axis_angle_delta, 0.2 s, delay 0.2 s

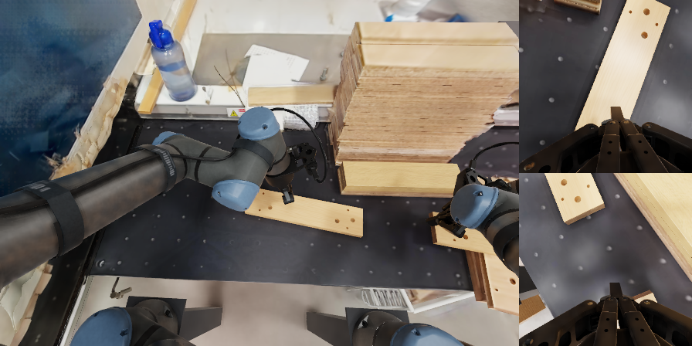R 298 -454 105, 5 29 -96, 84 -52 -11, 0. L 362 -62 104, -5 -29 -95, -97 -23 12, 0. Camera 78 4 742, 48 4 -87, 5 -100 -1

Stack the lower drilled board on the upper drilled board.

right position: 0.4 2.6 -0.7; rotation: -0.52 -0.16 0.84 5.1; gripper: 0.0
left position: 0.4 2.7 -0.7; rotation: 0.46 -0.33 -0.82 5.3
